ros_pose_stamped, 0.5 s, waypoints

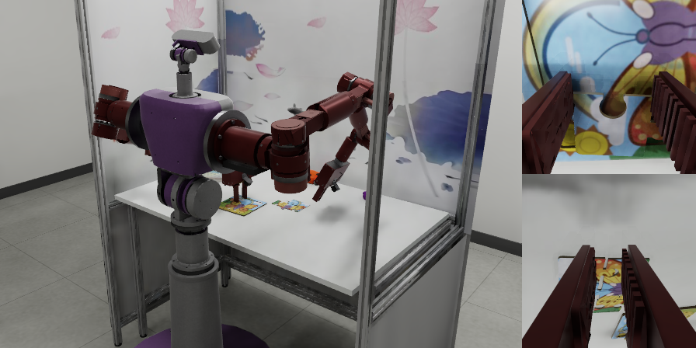R 566 -81 56, -21 40 -89, -97 -19 14, 12. L 439 196 23, 0 1 -100, -100 -2 0, 39. Camera -1027 -1152 845, 72 61 -34, 65 -76 0
right_pose: {position: {x: 0.5658, y: -0.0813, z: 0.0558}, orientation: {x: -0.743, y: 0.628, z: 0.214, w: 0.089}}
right_gripper: {position: 0.0122}
left_pose: {position: {x: 0.4388, y: 0.1958, z: 0.0225}, orientation: {x: -0.715, y: 0.699, z: 0.001, w: 0.003}}
left_gripper: {position: 0.0392}

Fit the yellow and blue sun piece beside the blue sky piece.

right_pose: {position: {x: 0.5690, y: -0.0837, z: 0.0563}, orientation: {x: -0.742, y: 0.628, z: 0.214, w: 0.090}}
right_gripper: {position: 0.0112}
left_pose: {position: {x: 0.5458, y: 0.0911, z: 0.0341}, orientation: {x: -0.734, y: 0.679, z: 0.001, w: 0.006}}
left_gripper: {position: 0.0341}
